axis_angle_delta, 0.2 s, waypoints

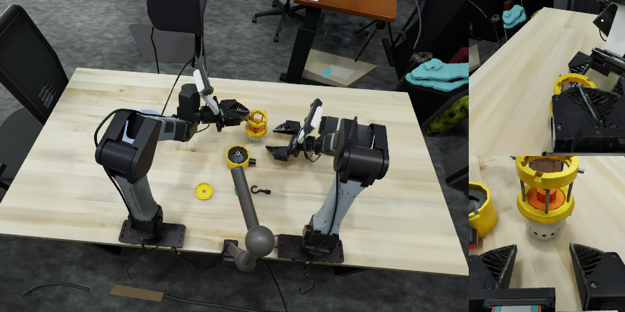R 381 -120 50, 33 88 -34, 94 -33 5, 73. L 395 -14 173, 35 -92 -18, -94 -35 0, 0. Camera -170 -8 846, 50 3 -87, 9 -100 2

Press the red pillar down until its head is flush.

right position: -0.1 1.7 -0.7; rotation: 0.31 0.94 -0.12 4.4; gripper: 7.4
left position: 0.0 0.0 0.0; rotation: -0.26 -0.94 -0.22 0.1
